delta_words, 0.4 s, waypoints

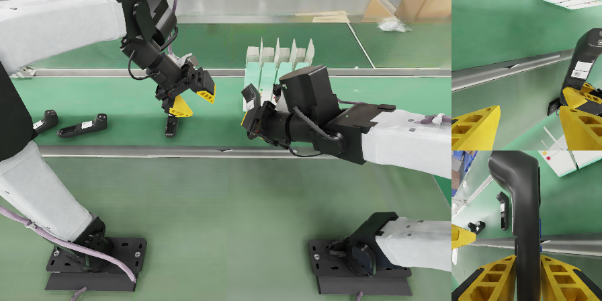R 59 414 348, -52 63 57, 75 66 -4, 22. L -67 384 386, 57 82 -6, 82 -57 1, 63. Camera 554, -1 83 55, 100 1 0

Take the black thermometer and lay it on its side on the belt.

R right 123 down 28 away 4 tipnear 2 ccw 3 tipright 13 close 22 L left 83 down 56 away 95 tipaway 3 cw 2 tipleft 27 open 12
